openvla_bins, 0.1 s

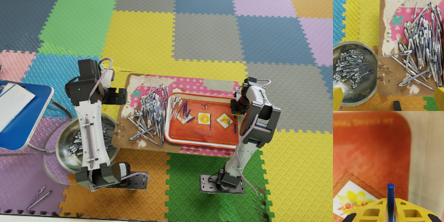R 377 13 1062, -1 44 90, 99 13 -5, 6. L -227 -60 782, 3 -2 100, 100 5 -3, 94. Camera 984, 1 -46 -89

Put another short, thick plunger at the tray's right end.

129 129 129 128 127 127 0 128 128 128 128 128 128 255
